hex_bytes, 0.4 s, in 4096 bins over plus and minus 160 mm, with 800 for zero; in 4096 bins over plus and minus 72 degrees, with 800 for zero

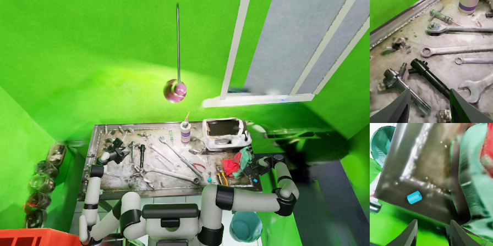R 424 1226 479, -8 100 -2, -44 -2 90, 32. L -344 1142 575, 56 58 59, 72 1 -69, 39. Camera 1337, 0 83 56, 100 0 0

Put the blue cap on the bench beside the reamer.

67F6867EC8427F9793A318008008008008008008E0
